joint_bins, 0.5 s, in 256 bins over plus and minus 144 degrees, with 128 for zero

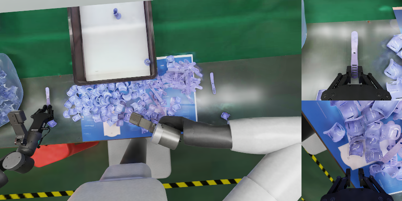R joints 84 49 -116 -133 122 61 -52, 178 -148 61, -7 -1 -100, 90 -43 -5, 17. L joints -32 93 100 -118 -75 -25 26, 314 378 29, 77 -4 -64, -6 -100 -1, 14. Camera 305 -104 774, 0 -1 -100, -8 -100 1

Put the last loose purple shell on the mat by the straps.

132 127 124 128 127 126 131 56 128 127 128 129 128 128 128 94
